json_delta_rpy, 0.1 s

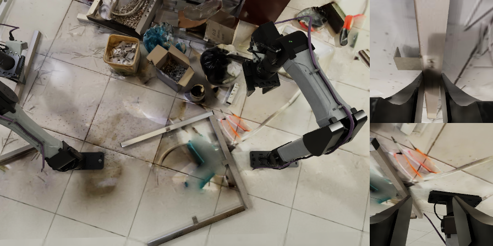R 242 -281 176, -2 3 -100, 16 -99 -3, 54. L 339 660 19, 1 1 -100, -18 -98 -1, 20. Camera -1 4 923, 17 -4 -99, -1 -100 4

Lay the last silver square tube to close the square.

{"right": {"position": {"x": -0.3, "y": 0.2, "z": 0.0}}, "left": {"position": {"x": -3.8, "y": -13.6, "z": 22.6}, "rotation": {"roll": -0.1, "pitch": 0.2, "yaw": -1.4}, "grip": 0.00}}
